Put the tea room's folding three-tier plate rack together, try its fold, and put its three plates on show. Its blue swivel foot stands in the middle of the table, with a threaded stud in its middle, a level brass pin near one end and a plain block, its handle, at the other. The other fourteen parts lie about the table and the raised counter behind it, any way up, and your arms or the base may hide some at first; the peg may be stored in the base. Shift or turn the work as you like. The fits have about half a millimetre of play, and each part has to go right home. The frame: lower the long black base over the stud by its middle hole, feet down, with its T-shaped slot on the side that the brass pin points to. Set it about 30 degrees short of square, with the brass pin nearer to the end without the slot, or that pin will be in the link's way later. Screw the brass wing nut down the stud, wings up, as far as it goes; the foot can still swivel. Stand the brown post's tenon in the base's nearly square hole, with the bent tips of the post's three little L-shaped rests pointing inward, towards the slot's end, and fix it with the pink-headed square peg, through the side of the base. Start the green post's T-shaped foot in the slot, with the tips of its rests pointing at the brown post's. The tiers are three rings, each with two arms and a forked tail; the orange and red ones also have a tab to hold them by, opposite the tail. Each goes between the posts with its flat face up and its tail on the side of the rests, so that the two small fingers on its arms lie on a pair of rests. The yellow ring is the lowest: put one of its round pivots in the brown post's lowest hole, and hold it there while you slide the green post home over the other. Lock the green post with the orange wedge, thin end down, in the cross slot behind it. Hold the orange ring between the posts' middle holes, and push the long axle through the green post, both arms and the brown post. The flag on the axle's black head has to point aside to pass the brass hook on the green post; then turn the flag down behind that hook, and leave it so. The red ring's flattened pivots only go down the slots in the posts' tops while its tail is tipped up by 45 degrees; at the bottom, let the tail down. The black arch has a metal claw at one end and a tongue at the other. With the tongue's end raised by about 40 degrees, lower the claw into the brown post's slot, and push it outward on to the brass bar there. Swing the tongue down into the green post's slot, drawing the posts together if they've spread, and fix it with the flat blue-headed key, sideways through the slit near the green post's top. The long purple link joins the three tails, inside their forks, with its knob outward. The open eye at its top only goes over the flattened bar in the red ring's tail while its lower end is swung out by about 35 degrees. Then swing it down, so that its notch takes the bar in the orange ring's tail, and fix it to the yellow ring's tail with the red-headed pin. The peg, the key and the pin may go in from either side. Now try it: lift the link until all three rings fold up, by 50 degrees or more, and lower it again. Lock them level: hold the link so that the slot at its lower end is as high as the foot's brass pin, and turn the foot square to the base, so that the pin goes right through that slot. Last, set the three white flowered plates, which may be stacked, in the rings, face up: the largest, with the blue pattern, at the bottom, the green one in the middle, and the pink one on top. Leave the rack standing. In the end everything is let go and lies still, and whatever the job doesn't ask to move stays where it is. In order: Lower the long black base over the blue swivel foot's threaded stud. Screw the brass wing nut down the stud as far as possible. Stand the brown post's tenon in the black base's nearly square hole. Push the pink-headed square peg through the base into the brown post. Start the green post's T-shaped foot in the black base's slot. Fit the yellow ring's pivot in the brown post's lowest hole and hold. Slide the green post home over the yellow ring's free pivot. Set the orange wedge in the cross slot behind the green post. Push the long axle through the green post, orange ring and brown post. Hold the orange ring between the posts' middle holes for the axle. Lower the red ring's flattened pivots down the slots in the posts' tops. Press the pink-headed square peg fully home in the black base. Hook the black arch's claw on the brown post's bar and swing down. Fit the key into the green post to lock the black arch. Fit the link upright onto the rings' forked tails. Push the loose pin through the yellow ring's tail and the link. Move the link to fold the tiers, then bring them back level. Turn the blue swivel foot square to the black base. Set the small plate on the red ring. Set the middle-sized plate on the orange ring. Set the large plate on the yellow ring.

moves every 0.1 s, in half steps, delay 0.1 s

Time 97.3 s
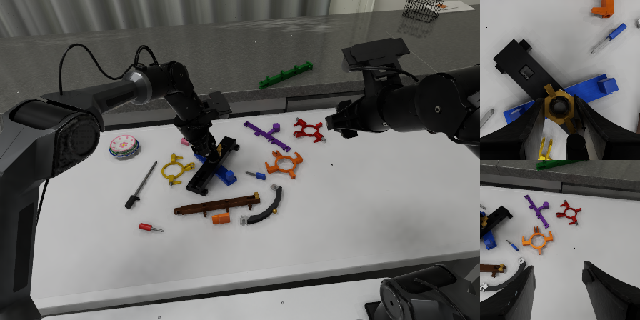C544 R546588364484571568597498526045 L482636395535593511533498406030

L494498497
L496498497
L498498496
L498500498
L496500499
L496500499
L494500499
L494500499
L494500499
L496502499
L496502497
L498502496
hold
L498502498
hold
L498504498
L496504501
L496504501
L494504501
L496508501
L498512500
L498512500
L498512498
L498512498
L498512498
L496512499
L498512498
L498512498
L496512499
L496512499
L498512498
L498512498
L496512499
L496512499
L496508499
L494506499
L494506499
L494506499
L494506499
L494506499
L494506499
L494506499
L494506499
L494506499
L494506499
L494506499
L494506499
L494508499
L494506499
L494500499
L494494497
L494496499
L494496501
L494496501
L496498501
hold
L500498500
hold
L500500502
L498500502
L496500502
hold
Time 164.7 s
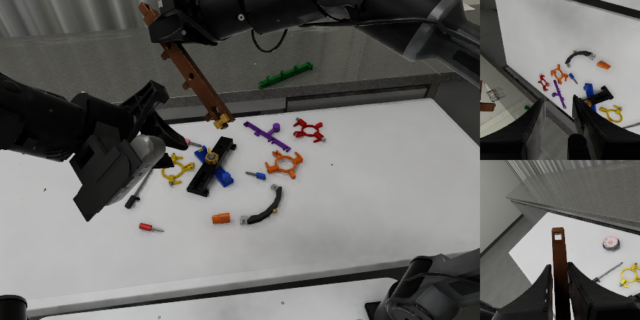C544 R474544356413539531548551572012 L477576331554574540428566477029

R495504557478516501490 L465570507482488504500
R496498563476518503490 L457582508479484507500
R498500549482514502490 L470566502483488506500
R501502552480516503490 L469562510484484504500
R502502558478518503490 L464566519484478502500
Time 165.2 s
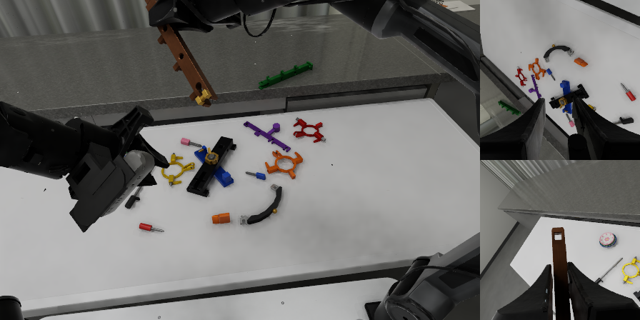C544 R472544365415541533553560560012 L469586333549578539430562465029

R502502562476520505490 L461570523484474502500
R505506568472522506490 L460564533486470502500
R507508572471524506490 L460556548490466501500
R510506559476520505490 L467546543492470501500
R511508557477520507490 L466542551494468503500
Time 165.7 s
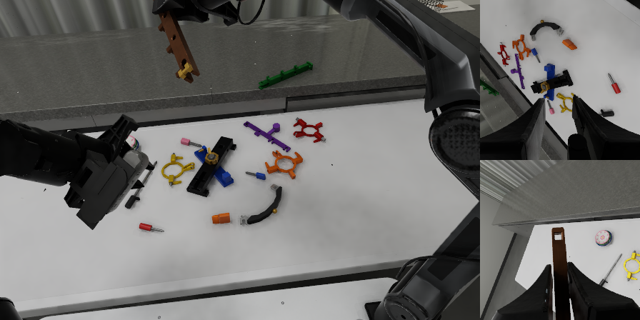C544 R471545378419545537558571539012 L460594341541578547439562450029

R514508559475522507490 L461542559497466506500
R515504553479520507490 L465540555497470506500
R517508552477520507490 L466536561499470506500
R519510552477520509490 L464530567502470504500
R518508548479520509490 L466526567502470504500
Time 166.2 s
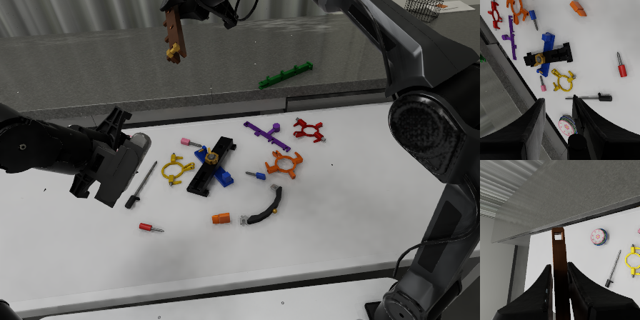C544 R472550390423549540558580515012 L453599354528577557452563439029

R520510546479520509490 L467520573506472503500
R520510544479518509490 L470514579508472503500
R522510544479518509490 L469508585512472502500
R520500528487514506490 L479506559508482501500
R519500522487514508490 L486504560510486501500
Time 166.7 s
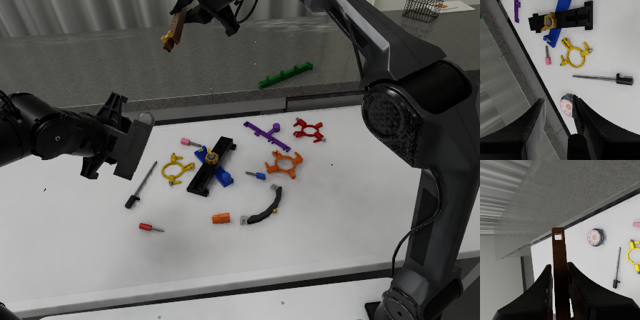C544 R473556401426553541555583493012 L446601370515572567463567436029

R519502524485514510490 L489502570514486500500
R522506531481516511490 L487500584518484498500
R519500524487512508490 L490500562512488498500
R516502518485512510490 L498500563512492496500
R516504516483512512490 L503502570514496496500
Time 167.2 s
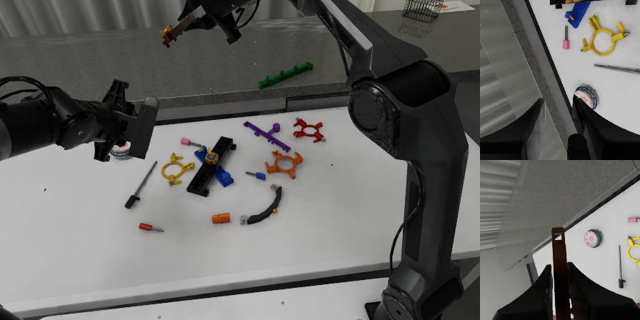C544 R474562406427555541551583478012 L445601382511566574469573439029

R517506520480514515490 L507502584515496494500
R516496514485510512490 L506502560512496496500
R516498512485510512490 L513506557509500495500
R513500510483510512490 L520510560509504491500
R514506512480510515490 L527514571511506489500
